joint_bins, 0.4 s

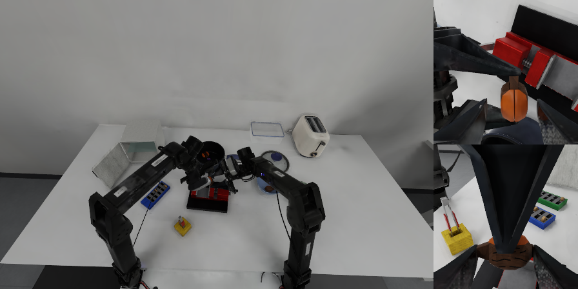R joints 24 112 86 -36 -71 -62, 326 19 152, -25 93 -27, 97 26 -2, 48. L joints -31 101 99 -64 20 130, 325 33 171, 11 -49 -87, -23 84 -50, 44. Camera -80 8 824, 68 -1 -73, 3 -100 3

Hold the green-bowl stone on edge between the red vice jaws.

128 128 128 128 128 128 119 126 130 122 136 127 126 128
